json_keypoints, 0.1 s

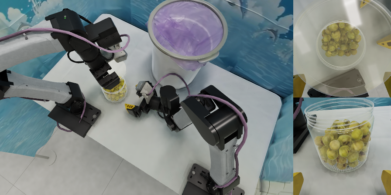R 151 126 49, -7 96 -26, 100 5 -5, 94. L 130 221 182, 13 -8 -99, -42 -91 2, 93. Camera -99 -69 758, 35 18 -92, 49 -87 1
{"right": {"points": [158.7, 10.2, 79.8, 94.0, 122.8, 51.7, 207.6, 129.0, 46.0]}, "left": {"points": [114.3, 230.3, 300.6, 106.4, 169.4, 183.0, 154.2, 271.9, 181.1]}}

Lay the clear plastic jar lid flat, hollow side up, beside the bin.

{"right": {"points": [146.0, -20.3, 120.9, 82.9, 92.9, 91.4, 197.0, 97.0, 84.8]}, "left": {"points": [109.4, 230.1, 303.8, 92.8, 169.0, 188.3, 151.1, 260.6, 182.7]}}
